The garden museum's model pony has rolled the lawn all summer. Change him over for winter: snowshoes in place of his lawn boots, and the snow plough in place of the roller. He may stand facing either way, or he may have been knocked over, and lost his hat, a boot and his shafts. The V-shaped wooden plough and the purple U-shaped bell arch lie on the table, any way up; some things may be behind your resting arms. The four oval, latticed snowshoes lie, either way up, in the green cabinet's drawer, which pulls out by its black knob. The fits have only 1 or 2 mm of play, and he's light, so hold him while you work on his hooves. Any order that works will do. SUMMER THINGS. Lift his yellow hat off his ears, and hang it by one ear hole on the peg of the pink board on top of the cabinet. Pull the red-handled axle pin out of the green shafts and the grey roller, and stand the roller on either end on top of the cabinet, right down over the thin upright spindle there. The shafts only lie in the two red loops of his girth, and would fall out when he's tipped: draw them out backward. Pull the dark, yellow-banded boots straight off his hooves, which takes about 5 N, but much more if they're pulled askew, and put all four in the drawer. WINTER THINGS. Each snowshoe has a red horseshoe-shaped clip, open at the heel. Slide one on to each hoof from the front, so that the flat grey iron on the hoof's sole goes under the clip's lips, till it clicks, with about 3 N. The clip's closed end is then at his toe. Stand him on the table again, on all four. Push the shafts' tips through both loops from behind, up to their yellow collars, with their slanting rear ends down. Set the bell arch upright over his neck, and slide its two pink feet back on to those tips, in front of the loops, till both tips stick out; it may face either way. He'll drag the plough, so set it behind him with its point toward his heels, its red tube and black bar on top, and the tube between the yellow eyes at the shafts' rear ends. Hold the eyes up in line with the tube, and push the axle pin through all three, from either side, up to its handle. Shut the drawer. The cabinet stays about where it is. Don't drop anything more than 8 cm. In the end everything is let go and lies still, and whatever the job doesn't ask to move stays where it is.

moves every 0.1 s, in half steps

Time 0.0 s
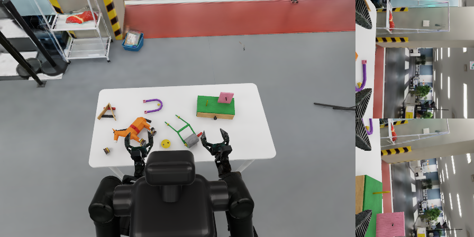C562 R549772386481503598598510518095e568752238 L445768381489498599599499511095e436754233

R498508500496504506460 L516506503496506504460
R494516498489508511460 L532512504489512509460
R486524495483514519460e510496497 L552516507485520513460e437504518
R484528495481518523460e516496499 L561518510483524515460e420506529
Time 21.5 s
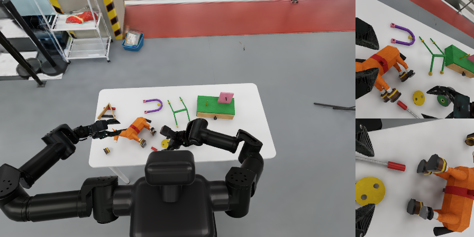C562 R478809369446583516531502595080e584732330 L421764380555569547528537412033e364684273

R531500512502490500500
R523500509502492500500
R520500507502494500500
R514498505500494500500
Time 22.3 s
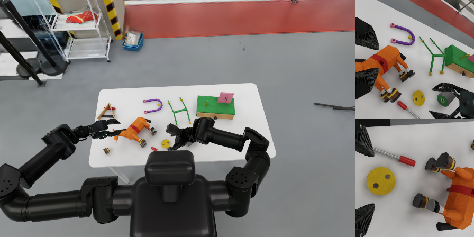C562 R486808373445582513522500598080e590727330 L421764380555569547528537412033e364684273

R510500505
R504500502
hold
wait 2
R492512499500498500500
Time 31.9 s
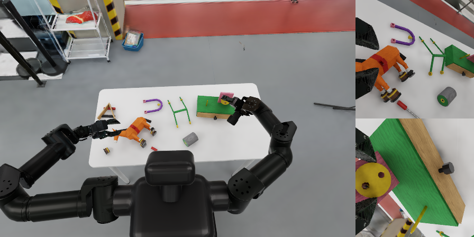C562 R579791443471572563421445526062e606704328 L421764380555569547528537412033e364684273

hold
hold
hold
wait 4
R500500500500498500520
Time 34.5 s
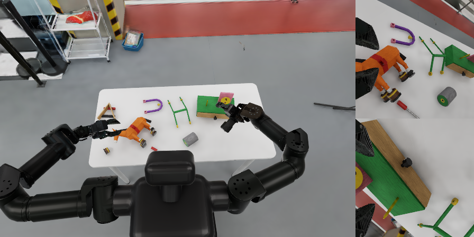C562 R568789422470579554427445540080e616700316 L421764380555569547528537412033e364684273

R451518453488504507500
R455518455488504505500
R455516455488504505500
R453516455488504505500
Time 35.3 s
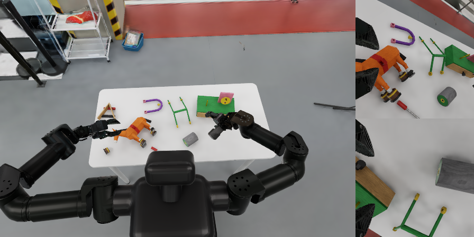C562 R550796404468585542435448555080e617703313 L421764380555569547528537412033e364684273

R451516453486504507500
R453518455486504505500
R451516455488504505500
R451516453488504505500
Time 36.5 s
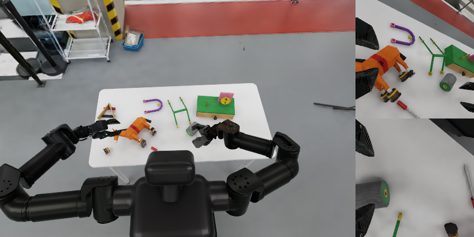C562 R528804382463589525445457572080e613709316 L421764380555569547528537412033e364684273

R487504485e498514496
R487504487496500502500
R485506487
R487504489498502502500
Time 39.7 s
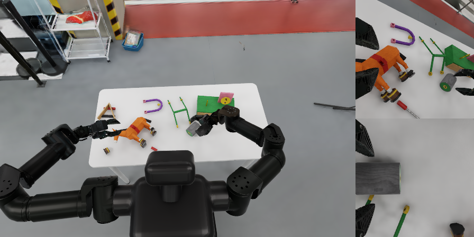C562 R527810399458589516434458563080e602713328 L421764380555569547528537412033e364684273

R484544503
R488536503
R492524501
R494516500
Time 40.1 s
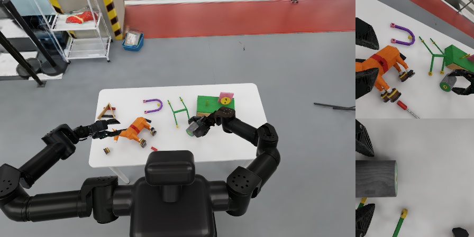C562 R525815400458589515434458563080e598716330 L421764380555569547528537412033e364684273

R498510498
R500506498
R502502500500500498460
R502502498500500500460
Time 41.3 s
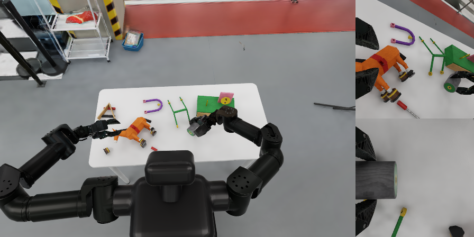C562 R527809398459590514434460563064e601714329 L421764380555569547528537412033e364684273

R510418503
R506438504
R500468502e511498491
R500486504e504506494
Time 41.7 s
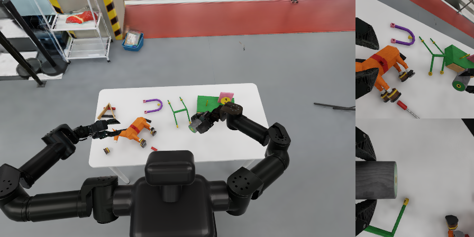C562 R528799398459590515434459563064e606710326 L421764380555569547528537412033e364684273

R498496502
hold
R498496504
R498496502
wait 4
R505490508506500492490
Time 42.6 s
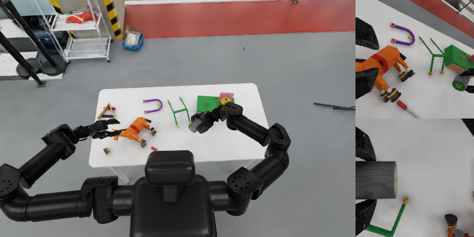C562 R528799399458590515434459563064e606710326 L421764380555569547528537412033e364684273

R511480515515500487490
R513466521521500481490
R517462523525500478490
R514454525528498476490
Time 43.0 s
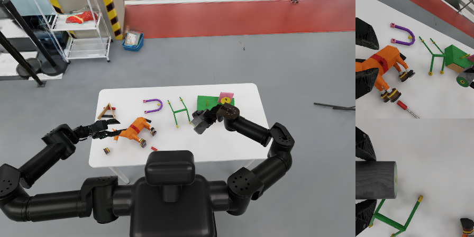C562 R532792404473591531428460556064e608707325 L421764380555569547528537412033e364684273

R516454525528498474490
R516454527530500472490
R516456527530500474490
R514456525528498474490
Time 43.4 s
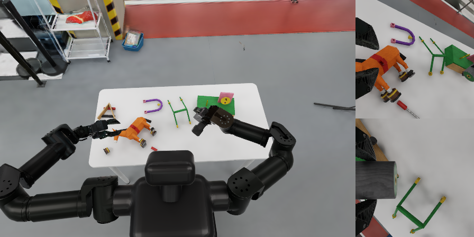C562 R537782411492586550420464548064e608706325 L421764380555569547528537412033e364684273

R516456525528498474490
R514458527530498474490
R516462527528500472490
R516472531528500472490
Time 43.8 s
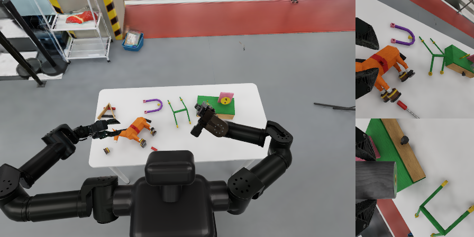C562 R542773417508573568413471541064e606706327 L421764380555569547528537412033e364684273

R514480539528498474490e481520513
R519498543528500474490e475528514
R521508549528500474490
R519514549528500472490
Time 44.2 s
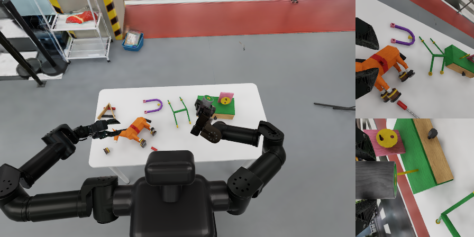C562 R545771427520554582408480535064e601710331 L421764380555569547528537412033e364684273

R521514551528502470490
R519516547526502474490
R517514541521500477490
R516512531515500481490
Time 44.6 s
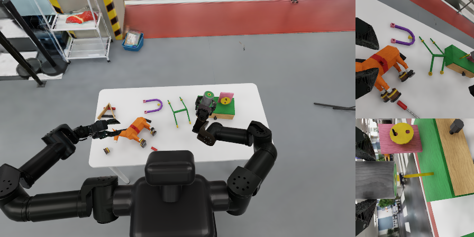C562 R549772436528535590406491533064e594715334 L421764380555569547528537412033e364684273

R512508527513500485490
R509506523513500489490
R507506518511500491490
R505506514509500491490
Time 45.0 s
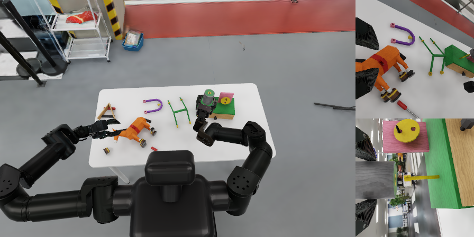C562 R550773441530525592406496532064e590718336 L421764380555569547528537412033e364684273

R505504514508500493490
R505504514506500492490
R505504514506500492490
R501502510506500492490
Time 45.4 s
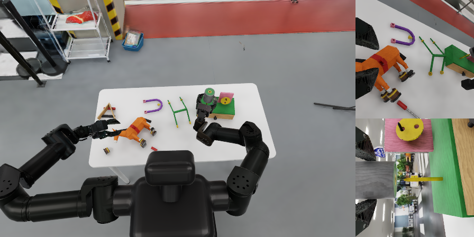C562 R551773444532518593405499533064e587720336 L421764380555569547528537412033e364684273

R500504504
Re500510494
Re504508494
hold
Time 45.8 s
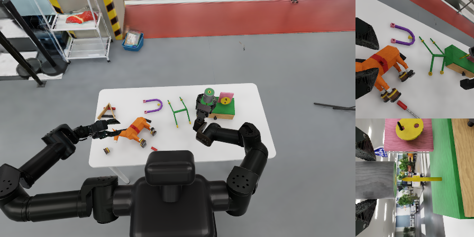C562 R551774444532517593405500533064e586722336 L421764380555569547528537412033e364684273

hold
hold
R500504500
R500508500502500500490
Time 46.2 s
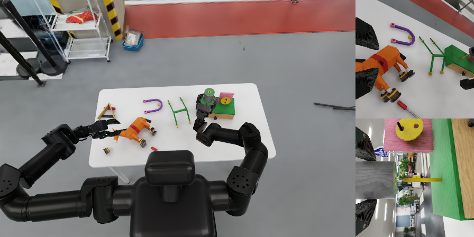C562 R551774444532517593405500533064e586722336 L421764380555569547528537412033e364684273

R500510498
R498512498502500500490
R498512498
R496514498
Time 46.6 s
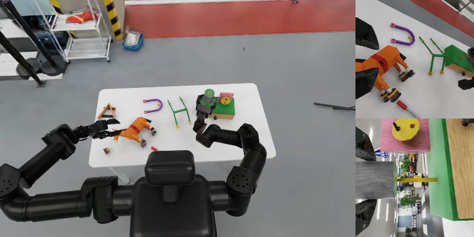C562 R552776444532516593406499533064e585724335 L421764380555569547528537412033e364684273

R498518500
R498522500
R500530498
R498536498
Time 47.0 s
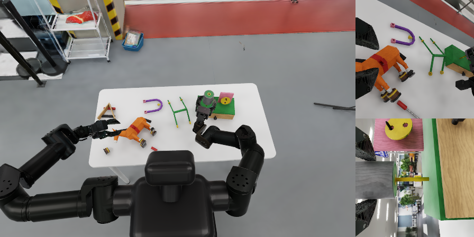C562 R551780444532515593405499533064e582727335 L421764380555569547528537412033e364684273

R500544498
R500542498
R500536498
R500528498
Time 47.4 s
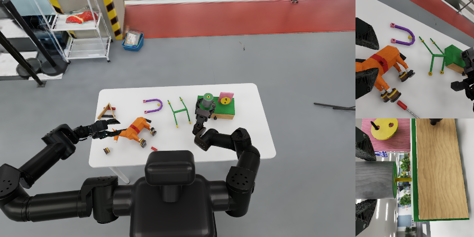C562 R551787444532516593405499532064e578731334 L421764380555569547528537412033e364684273

R500522498
R500518498
R500518500
R500514500
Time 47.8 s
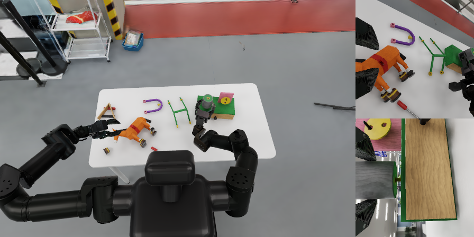C562 R551791444532516593405499532064e576734333 L421764380555569547528537412033e364684273

R500514498
R500516500
R498512498
R500506498
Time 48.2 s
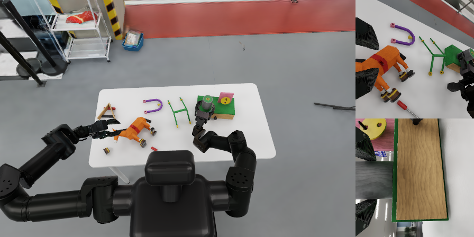C562 R551793444532516593405499533064e574735333 L421764380555569547528537412033e364684273

hold
hold
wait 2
R498500500500500500521
R498500500500500500521
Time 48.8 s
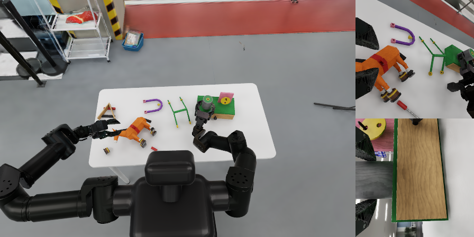C562 R551793444532516593405499533069e574735333 L421764380555569547528537412033e364684273

R500500500500500500519
R500502498500500500510
hold
hold
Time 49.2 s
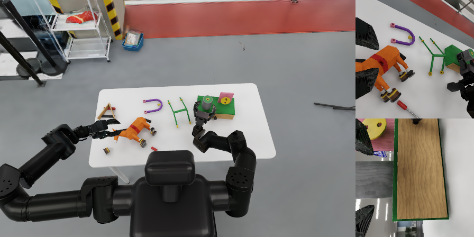C562 R551793444532516593405499533084e575735332 L421764380555569547528537412033e364684273

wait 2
R497498484
R492496469
R495502450494494502500
R500506436488490501500
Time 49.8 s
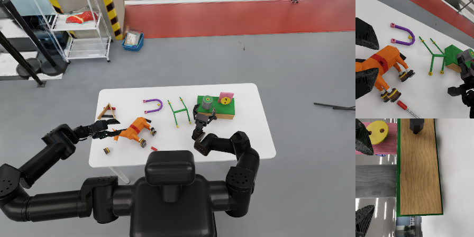C562 R550793436530518594405500531084e580733331 L421764380555569547528537412033e364684273

R518514433484488503500
R520520435480486505500
R523520447484488503500
R523520449484488503460
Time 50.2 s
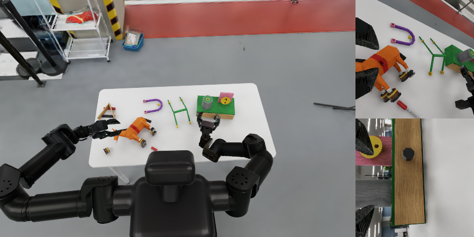C562 R554796426523528593403501524084e593728327 L421764380555569547528537412033e364684273

R527526448480486505460
R531524452480488505463
R518512471490492501480
R511508477492494501493e528488476
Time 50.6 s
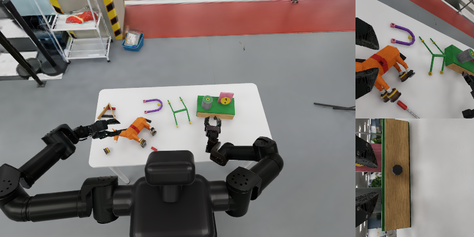C562 R559801417514540590401501515044e604722321 L421764380555569547528537412033e364684273

R512512475490492501500
R518512475490494503500
R513510479492496503500
R509506483494496502500
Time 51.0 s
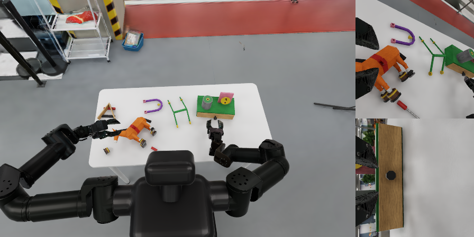C562 R562803412510546588401500511043e608720317 L421764380555569547528537412033e364684273

R507504488
R507504490496496500500
R505506488496496502500
R509506489496498502500
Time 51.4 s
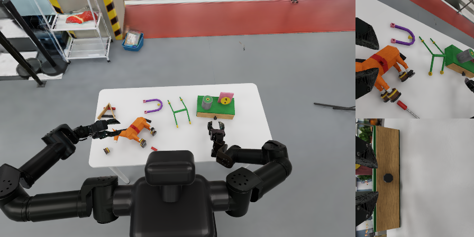C562 R563804410508548587400500509043e610718316 L421764380555569547528537412033e364684273

R507506486494498502500
R504504492
hold
hold
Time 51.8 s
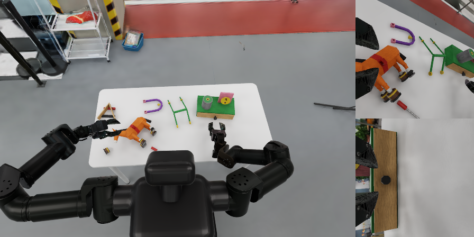C562 R564805409507550586400499508043e611717315 L421764380555569547528537412033e364684273

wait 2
R499508510
R501516522
R502522534
R503524540
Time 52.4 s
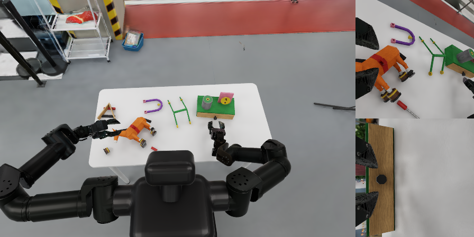C562 R564808413506551586400499508043e609719317 L421764380555569547528537412033e364684273

R504520536
R504516530
R503512520
R503508512
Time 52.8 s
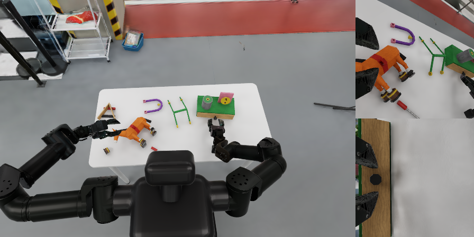C562 R564811419506550586400499508043e606721320 L421764380555569547528537412033e364684273

R502504506
hold
R498500502500500500460
R500500500500500500460
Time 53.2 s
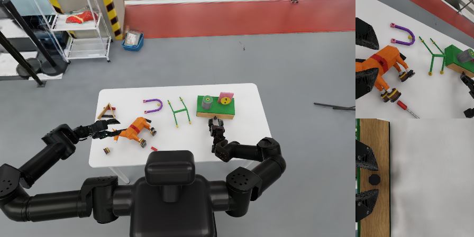C562 R565812419507550586400499508027e605721320 L421764380555569547528537412033e364684273

R500500500500500500467
R500500500500500500482
R500500500500500500481
R500500500500500500481
R499500488
R498500476
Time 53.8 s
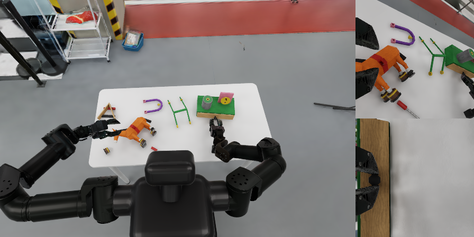C562 R565812418507550586400500508020e606721319 L421764380555569547528537412033e364684273

R495500452
R494500437
R494500432
R494500435
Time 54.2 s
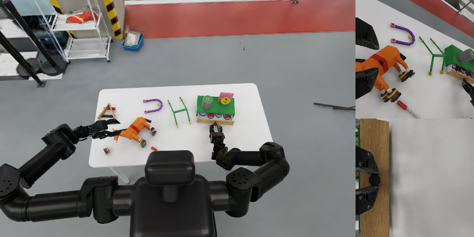C562 R564812406507550586400500508020e609721315 L421764380555569547528537412033e364684273

R495500446
R497500458
R496500466e511504479
R498500470e509504479
